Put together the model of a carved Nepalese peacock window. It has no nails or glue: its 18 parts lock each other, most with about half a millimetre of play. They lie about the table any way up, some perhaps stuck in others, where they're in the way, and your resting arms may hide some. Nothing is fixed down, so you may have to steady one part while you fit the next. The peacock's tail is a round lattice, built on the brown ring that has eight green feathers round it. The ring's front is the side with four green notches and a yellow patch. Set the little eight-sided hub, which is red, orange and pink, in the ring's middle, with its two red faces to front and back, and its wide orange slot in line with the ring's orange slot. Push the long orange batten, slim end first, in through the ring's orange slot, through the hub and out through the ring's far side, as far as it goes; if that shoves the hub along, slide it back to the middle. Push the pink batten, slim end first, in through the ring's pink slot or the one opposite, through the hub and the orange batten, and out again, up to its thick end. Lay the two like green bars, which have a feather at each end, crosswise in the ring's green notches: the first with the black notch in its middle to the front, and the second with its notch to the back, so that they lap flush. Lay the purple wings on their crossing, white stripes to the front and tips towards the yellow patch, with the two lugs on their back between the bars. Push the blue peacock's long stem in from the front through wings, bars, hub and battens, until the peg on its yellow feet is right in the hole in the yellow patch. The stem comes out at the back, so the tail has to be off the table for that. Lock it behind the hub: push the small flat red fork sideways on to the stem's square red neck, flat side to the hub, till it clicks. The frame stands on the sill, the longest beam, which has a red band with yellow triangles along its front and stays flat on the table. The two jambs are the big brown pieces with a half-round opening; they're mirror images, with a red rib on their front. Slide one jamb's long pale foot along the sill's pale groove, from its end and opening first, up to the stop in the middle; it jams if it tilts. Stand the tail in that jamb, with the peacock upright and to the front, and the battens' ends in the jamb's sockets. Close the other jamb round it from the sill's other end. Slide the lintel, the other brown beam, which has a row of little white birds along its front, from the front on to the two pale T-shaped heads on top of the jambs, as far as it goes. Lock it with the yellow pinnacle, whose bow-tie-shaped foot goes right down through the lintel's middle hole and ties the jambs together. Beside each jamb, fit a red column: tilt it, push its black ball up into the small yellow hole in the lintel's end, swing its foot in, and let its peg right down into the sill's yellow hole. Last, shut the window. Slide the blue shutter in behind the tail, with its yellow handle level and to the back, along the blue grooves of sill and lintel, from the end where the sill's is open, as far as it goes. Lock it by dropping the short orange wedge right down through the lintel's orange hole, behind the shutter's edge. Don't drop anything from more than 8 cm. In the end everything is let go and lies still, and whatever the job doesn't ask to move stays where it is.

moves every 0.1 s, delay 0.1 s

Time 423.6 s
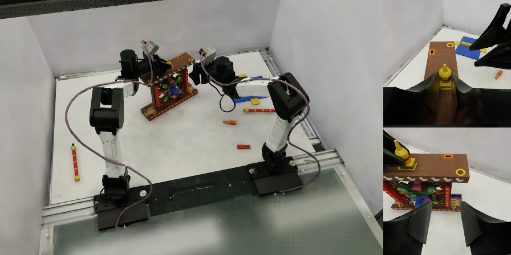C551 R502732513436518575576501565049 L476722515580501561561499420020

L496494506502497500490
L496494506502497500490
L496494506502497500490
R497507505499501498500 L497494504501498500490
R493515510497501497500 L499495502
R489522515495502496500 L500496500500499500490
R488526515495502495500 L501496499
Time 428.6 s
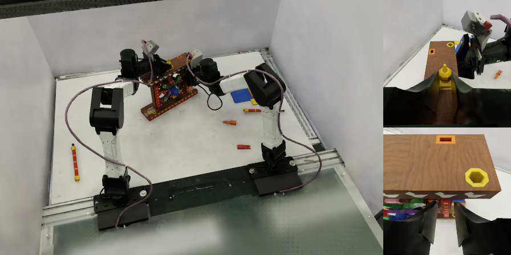C551 R492750525440528575578501563028 L476722515579502561561498421020

hold
R501501500500500500495
R500501500500500500495
R500501500500500500490
R500501499500500500490
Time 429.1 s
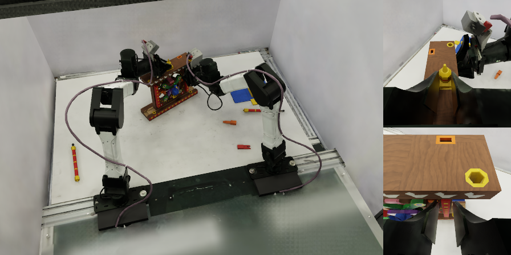C551 R492749525439528575578501563022 L476722515579502561561498421020

R501501500500500500490
R501501500500500500491
R501502499500500500493
R500502498500500500494
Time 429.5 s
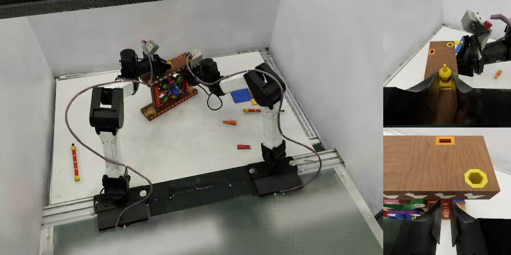C551 R492749525440527575578501563012 L476722515579502561561498421020

R500502498500500500495
R500502499500500500495
R501502499500500500505
R501502499
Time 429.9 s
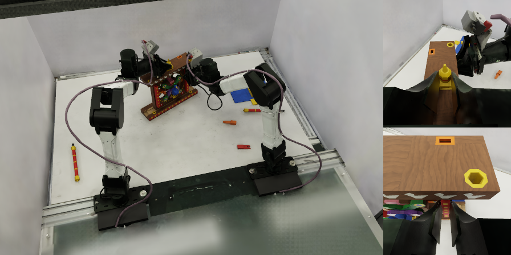C551 R492749525440527575578501563012 L476722515579502561561498421020

R501502499
R500502499
R500502499
R500502499
hold
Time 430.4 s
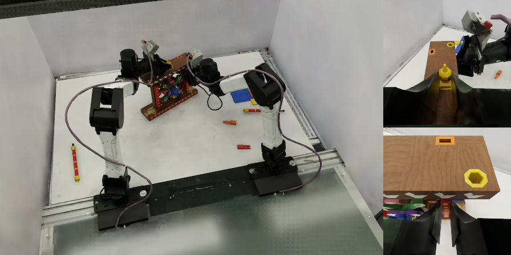C551 R492749525440527575578501563012 L476722515579502561561498421020

hold
R500502499
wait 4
L499498500
R501502499 L499498501
R501502499 L498498502
R501501499 L499498503
R501502498 L498497504
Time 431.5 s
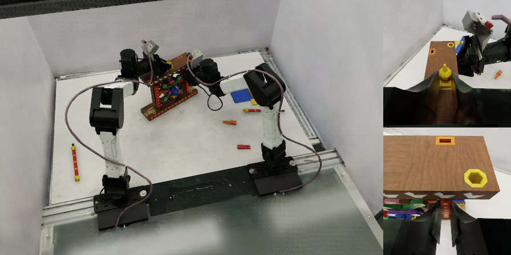C551 R492749525440527575578501563012 L476722515579502561561498421020

R502502498 L497497504
R502501498 L496496505
R502501498 L496496506
R502502498 L495496507
